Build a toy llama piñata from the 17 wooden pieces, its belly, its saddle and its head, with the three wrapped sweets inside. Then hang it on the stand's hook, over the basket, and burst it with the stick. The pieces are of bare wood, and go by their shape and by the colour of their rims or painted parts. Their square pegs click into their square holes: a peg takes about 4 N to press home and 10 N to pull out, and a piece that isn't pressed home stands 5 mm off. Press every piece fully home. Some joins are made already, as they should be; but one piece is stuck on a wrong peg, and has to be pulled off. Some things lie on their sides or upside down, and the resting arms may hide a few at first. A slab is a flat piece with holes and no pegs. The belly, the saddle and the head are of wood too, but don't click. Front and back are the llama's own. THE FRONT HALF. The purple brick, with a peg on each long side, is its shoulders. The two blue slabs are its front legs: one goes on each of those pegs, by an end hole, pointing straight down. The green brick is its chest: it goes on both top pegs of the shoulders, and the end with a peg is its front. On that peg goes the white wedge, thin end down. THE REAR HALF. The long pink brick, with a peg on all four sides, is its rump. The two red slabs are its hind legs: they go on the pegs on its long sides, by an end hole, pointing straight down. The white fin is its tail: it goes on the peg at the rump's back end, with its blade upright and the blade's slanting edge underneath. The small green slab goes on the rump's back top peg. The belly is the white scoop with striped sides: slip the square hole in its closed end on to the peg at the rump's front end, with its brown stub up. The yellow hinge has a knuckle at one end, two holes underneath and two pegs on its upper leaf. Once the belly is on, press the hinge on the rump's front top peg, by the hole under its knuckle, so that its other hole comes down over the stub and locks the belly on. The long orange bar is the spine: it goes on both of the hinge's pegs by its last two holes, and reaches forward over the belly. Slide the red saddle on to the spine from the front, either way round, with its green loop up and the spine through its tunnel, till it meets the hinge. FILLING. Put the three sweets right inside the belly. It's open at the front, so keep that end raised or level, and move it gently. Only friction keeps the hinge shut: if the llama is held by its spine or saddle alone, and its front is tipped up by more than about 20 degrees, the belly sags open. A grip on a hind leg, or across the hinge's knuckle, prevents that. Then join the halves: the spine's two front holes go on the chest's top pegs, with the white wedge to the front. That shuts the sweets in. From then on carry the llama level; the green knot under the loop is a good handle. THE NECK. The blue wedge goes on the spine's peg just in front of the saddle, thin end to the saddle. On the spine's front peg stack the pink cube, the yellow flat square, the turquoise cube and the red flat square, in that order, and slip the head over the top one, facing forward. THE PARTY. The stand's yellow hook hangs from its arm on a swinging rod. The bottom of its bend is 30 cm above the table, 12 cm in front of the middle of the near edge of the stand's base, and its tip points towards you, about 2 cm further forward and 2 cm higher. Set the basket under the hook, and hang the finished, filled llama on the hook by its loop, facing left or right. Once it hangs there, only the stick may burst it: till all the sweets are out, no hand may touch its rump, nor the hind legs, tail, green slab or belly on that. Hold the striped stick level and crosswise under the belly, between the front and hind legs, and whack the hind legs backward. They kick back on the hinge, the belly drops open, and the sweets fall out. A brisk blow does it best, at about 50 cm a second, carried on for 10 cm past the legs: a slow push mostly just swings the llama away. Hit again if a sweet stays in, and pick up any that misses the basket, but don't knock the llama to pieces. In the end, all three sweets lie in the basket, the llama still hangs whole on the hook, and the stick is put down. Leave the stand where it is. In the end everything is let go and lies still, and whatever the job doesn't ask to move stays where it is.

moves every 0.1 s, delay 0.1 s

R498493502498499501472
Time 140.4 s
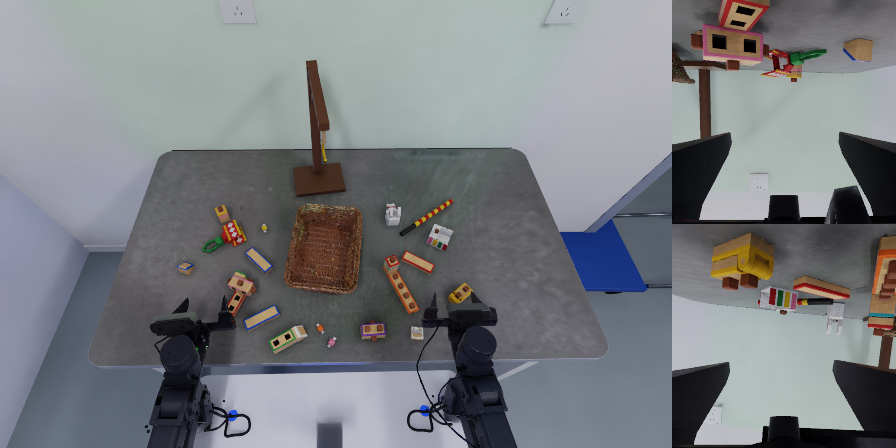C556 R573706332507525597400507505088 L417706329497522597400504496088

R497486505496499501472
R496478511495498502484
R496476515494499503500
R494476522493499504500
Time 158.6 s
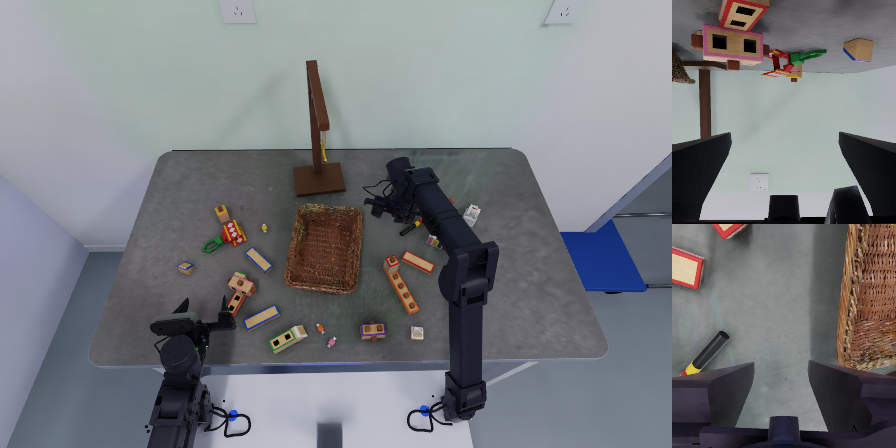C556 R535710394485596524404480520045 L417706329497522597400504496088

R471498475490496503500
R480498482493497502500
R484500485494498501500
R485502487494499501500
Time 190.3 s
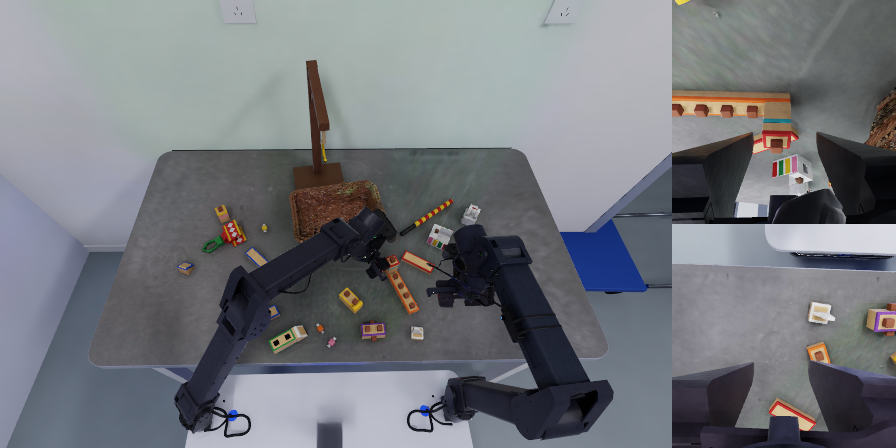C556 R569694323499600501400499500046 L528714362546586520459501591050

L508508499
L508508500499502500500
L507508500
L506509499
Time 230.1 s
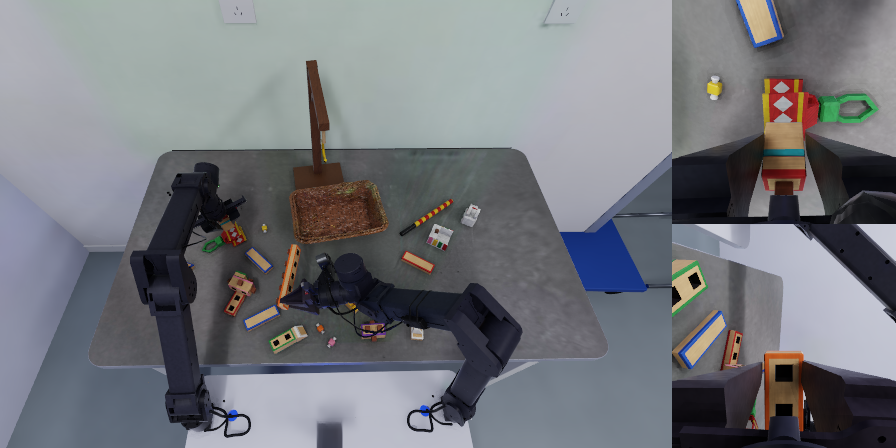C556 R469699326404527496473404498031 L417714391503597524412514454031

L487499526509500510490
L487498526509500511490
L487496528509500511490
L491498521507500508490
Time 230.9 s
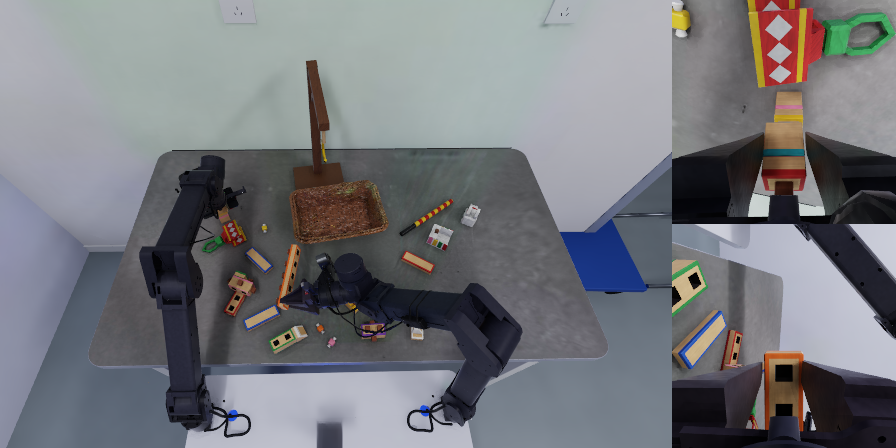C556 R469699326404527496473404498031 L412714404485591538411504455031

L494508511504500504490
L494508512504499504490
L494508511504499504490
L496507510503499504490
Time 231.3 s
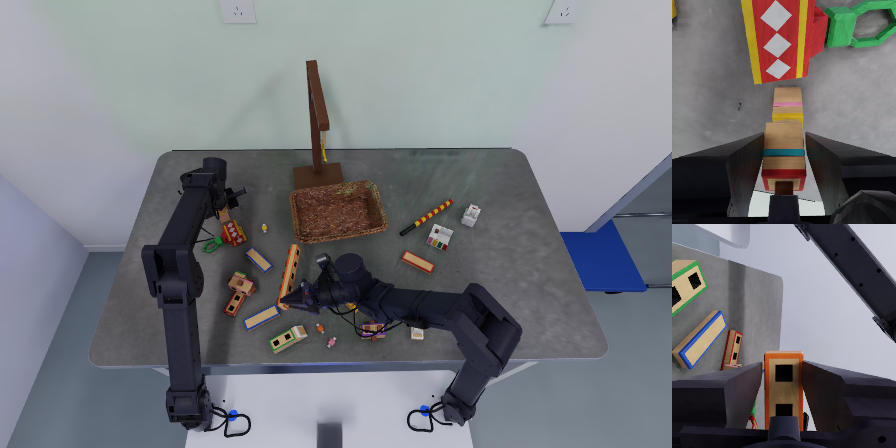C556 R469699326404527496473404498031 L410716406482590540411502455031

L497504508502500503490
L498502507
L497501506
L497502505
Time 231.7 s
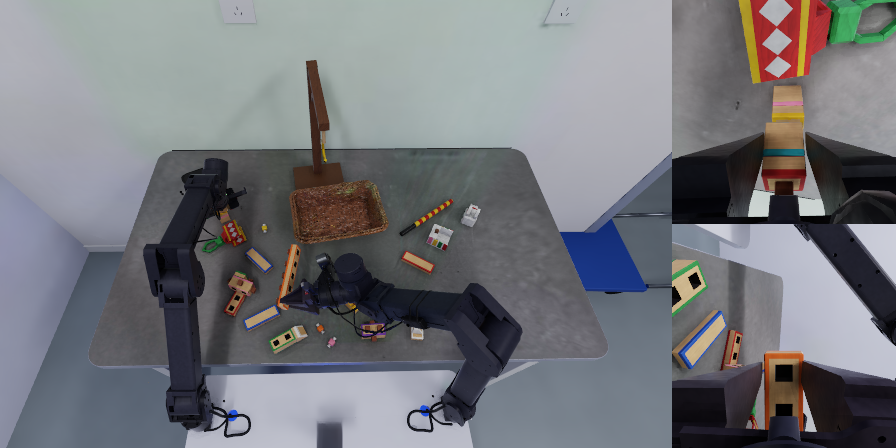C556 R469699326404527496473404498031 L410717407480589541411501455031

L497502505
L497502505
L497503504
L497502504
L497503504
L498502504
L497502504
L497502505
L497502505
L497502505
L497502505
L497502505
L498501504
L498501502
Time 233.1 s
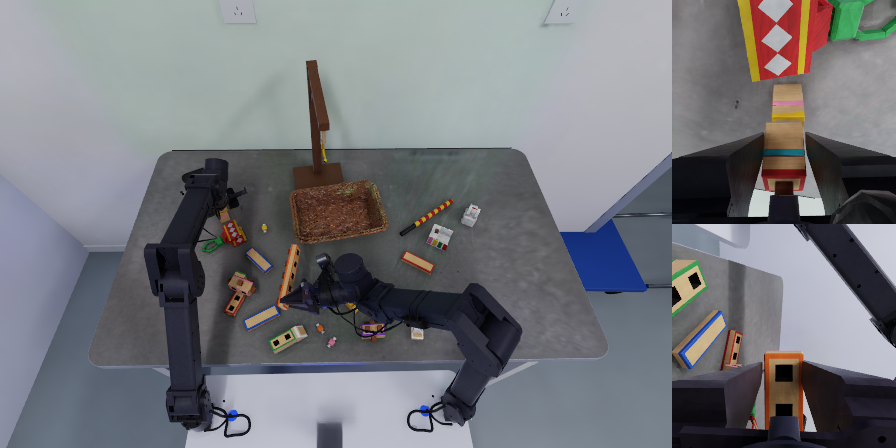C556 R469699326404527496473404498031 L410717408480589542411500455031

hold
hold
hold
hold
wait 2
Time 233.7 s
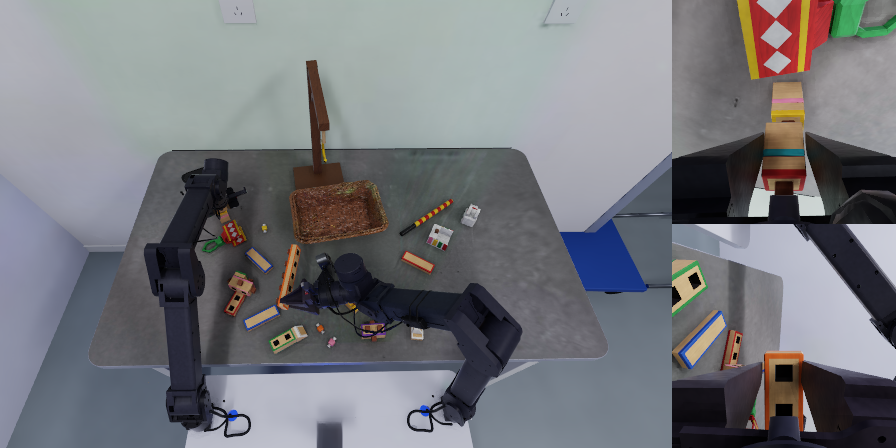C556 R469699326404527496473404498031 L409717408479588542411500455031

L500496500
L500491500
L498494500501505500490
L496499500502510499490
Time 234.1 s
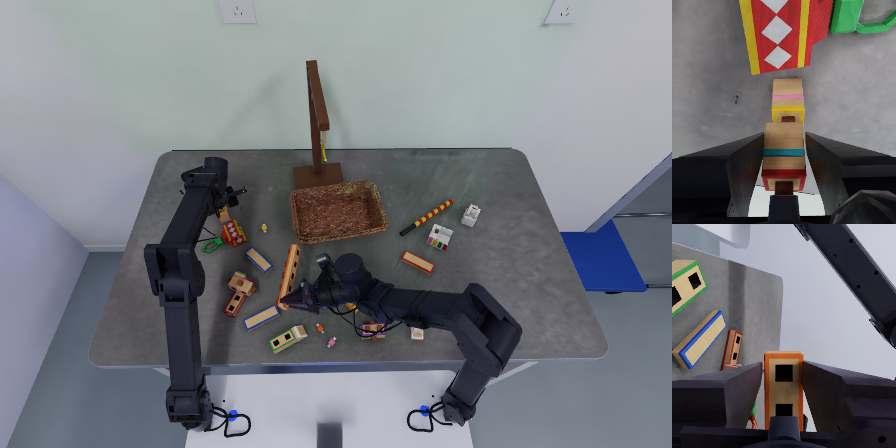C556 R469699326404527496473404498031 L409716408479588542410500456031

L498500501502509498490
L501495502503505499490
L504495501502502499490
L505495501
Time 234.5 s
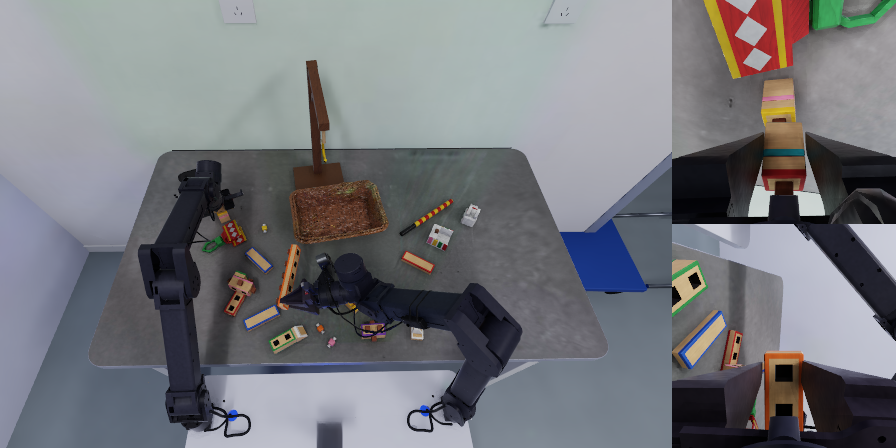C556 R469699326404527496473404498031 L407717408482588545407501462031

L504495502
L504495501
L504495501
L504495501
L504495501
L504495501
L504496501
L502497501
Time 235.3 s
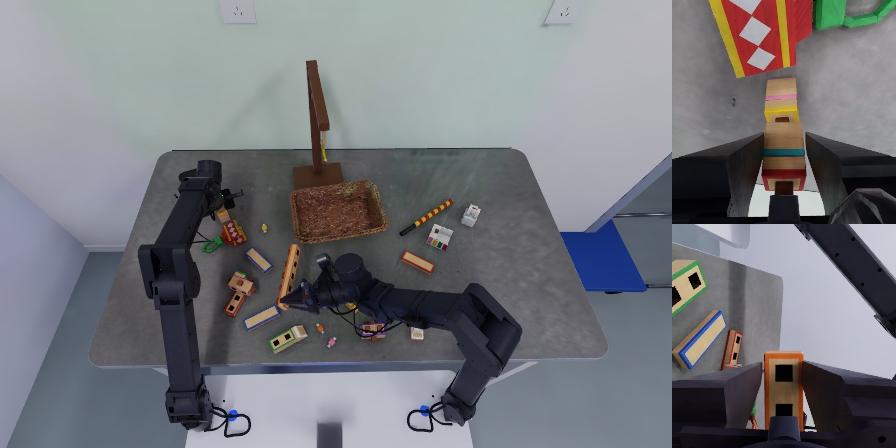C556 R469699326404527496473404498031 L408717408483588545407501463031

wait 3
L501500501
L501501500
hold
hold
L501502500
L501503500
L501504500
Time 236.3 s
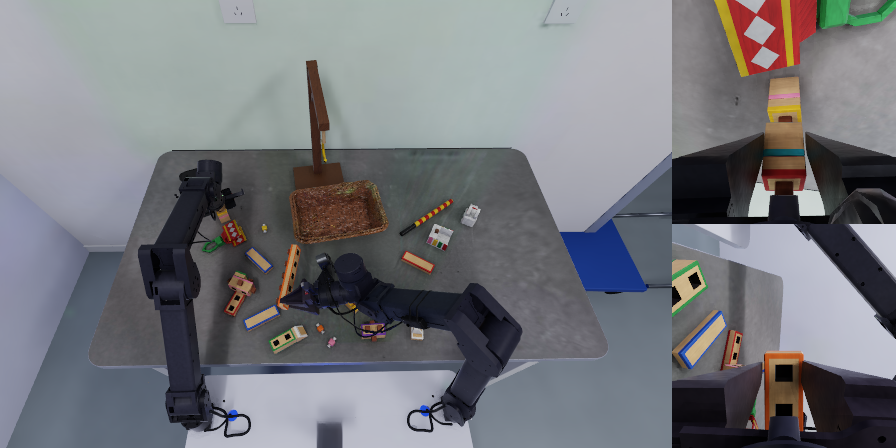C556 R469699326404527496473404498031 L408717408484587546407502463031

L500504500
L500503500
L500503500
L500504500
